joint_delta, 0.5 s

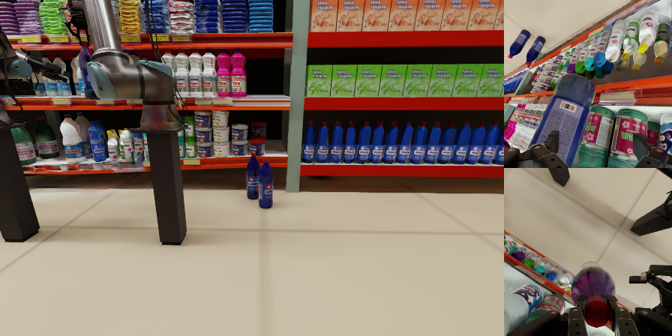R joints 130 -69 59 -80 -90 7, 407 160 861, 0 0 -100, -54 84 0, 30. L joints 82 -86 155 -216 -128 4, 392 267 695, 58 -69 -42, 65 71 -26, 88. Camera -962 -732 644, 95 3 -30, 3 -100 0

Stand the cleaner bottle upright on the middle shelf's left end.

R500500500500500500470 L448650494177451545500
